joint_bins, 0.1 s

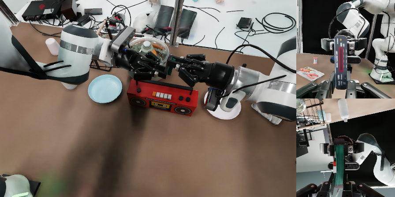R joints 23 7 13 -126 125 124 43, 482 -8 389, 20 98 -1, -97 20 15, 18. L joints -12 22 -18 -112 -95 108 127, 478 14 335, -19 -98 -4, -97 18 15, 23. Camera 138 -7 766, 47 11 -88, 21 -98 -1

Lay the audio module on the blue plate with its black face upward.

128 128 128 128 128 128 128 16 128 128 128 128 128 128 128 0
